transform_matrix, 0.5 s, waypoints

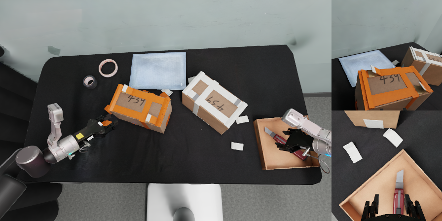R 404 -373 98, 26 33 -91, 78 -62 0, 47. L 456 262 173, 65 -64 -41, -57 -77 29, 39. Camera 288 -4 863, 28 9 -96, 2 -100 -8
right matrix: 0.567 0.782 0.258 0.404 0.709 -0.623 0.330 -0.373 0.419 -0.004 -0.908 0.098; gripper: 0.047
left matrix: 0.501 -0.571 0.650 0.456 -0.043 -0.767 -0.640 0.262 0.864 0.292 -0.409 0.173; gripper: 0.039

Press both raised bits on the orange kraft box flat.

right matrix: 0.472 0.828 0.303 0.429 0.701 -0.560 0.441 -0.231 0.534 0.004 -0.845 0.169; gripper: 0.031
left matrix: 0.358 -0.788 0.500 0.537 -0.390 -0.613 -0.687 0.242 0.848 0.051 -0.527 0.200; gripper: 0.000
